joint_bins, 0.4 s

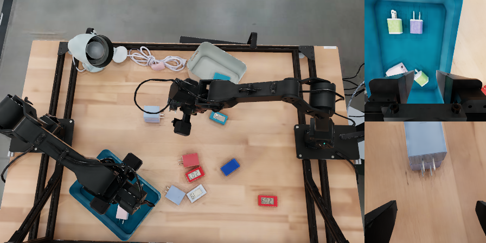R joints -7 116 83 -27 0 0, 77 28 80, 9 50 -86, 99 -16 1, 73. L joints -32 101 77 -65 0 1, -175 192 103, 0 -1 -100, 83 -56 1, 38. Camera -229 -3 999, 28 1 -96, 2 -100 -1

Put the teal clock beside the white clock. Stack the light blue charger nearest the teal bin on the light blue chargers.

127 89 68 154 136 140 234 148 162 177 114 129 142 123
